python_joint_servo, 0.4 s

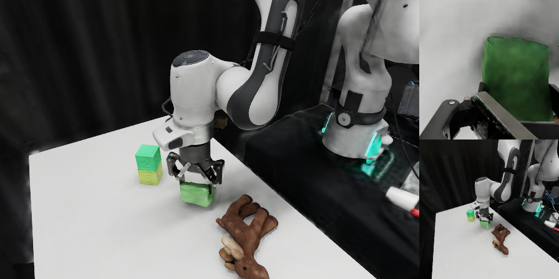R joints -13 22 2 -137 -5 161 -52, 483 -90 55, -1 0 -100, -70 71 1, 71. Camera 701 343 537, -42 -71 -56, -86 52 -1
arm.servo_j([-0.231, 0.387, 0.042, -2.399, -0.082, 2.810, -0.899])
arm.gripper.move(0.071)

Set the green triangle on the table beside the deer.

arm.servo_j([-0.230, 0.422, 0.038, -2.386, -0.089, 2.833, -0.898])
arm.gripper.move(0.036)
